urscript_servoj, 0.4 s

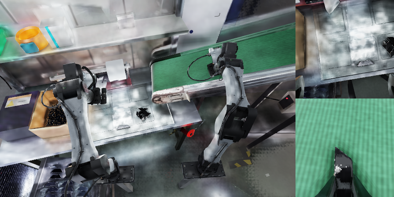R joints -14 101 100 -48 -1 -25, 463 -340 255, 65 -14 -75, 10 -96 27, 20. L joints 14 76 99 -85 5 11, 270 279 311, 46 2 -89, 3 -100 -1, 98. Camera -150 43 917, 55 -1 -83, -5 -100 -2
servoj([-0.2423, 1.7629, 1.7466, -0.8325, -0.0177, -0.4334]) # right
rq_move(202) # right
servoj([0.2413, 1.3347, 1.7237, -1.4825, 0.0933, 0.1876]) # left
rq_move(0) # left

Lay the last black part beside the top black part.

servoj([-0.2445, 1.7103, 1.7125, -0.8296, 0.0007, -0.4309]) # right
rq_move(222) # right
